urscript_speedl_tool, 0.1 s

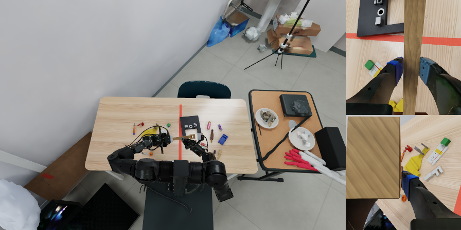R 60 1138 418, -72 20 66, 51 79 32, 18. L -23 1186 429, 65 69 31, 11 32 -94, 18. Camera 1328, 0 89 46, 100 0 0

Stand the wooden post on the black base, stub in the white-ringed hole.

speedl(in_tool([0.008, 0.002, -0.003, -0.02, 0.07, 0.03]), a=5) # right
rq_move(255) # right
speedl(in_tool([-0.002, 0.010, 0.000, -0.02, -0.07, 0.01]), a=5) # left
rq_move(171) # left
